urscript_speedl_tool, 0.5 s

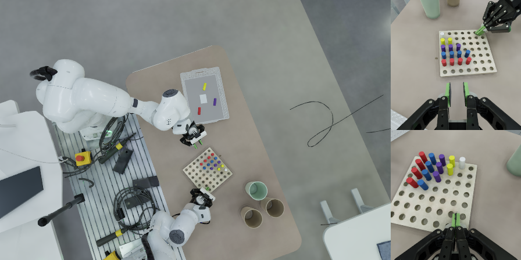R 59 1408 -119, 40 76 51, 79 0 -62, 0. L 14 1343 113, 35 74 -58, -80 -8 -59, 28. Camera 1437, 0 99 14, 100 0 0

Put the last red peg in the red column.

speedl(in_tool([0.000, 0.000, 0.000, 0.00, 0.00, 0.00]), a=5) # right
rq_move(255) # right
speedl(in_tool([-0.044, -0.071, -0.071, -0.17, -0.40, 0.23]), a=5) # left
rq_move(174) # left
